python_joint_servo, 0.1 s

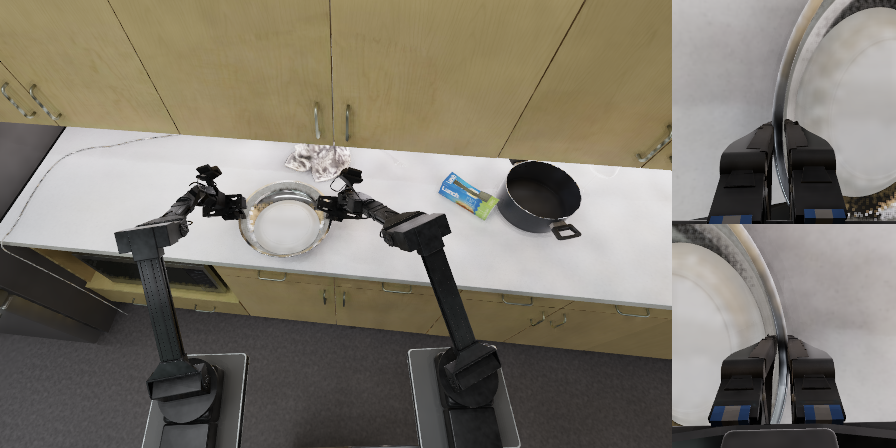R joints 25 54 -15 25 28 11, 530 -15 76, 32 34 -89, -7 -92 -38, 8. L joints 8 50 -12 -34 45 31, 540 275 84, 23 -38 -90, -6 -92 38, 7. Camera -95 -22 1078, 51 -1 -86, -5 -100 -1
right.servo_j([0.428, 0.939, -0.256, 0.432, 0.480, 0.200])
right.gripper.move(0.008)
left.servo_j([0.132, 0.868, -0.201, -0.601, 0.782, 0.546])
left.gripper.move(0.007)

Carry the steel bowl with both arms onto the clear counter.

right.servo_j([0.435, 0.969, -0.276, 0.437, 0.470, 0.171])
right.gripper.move(0.000)
left.servo_j([0.136, 0.912, -0.217, -0.614, 0.762, 0.553])
left.gripper.move(0.000)
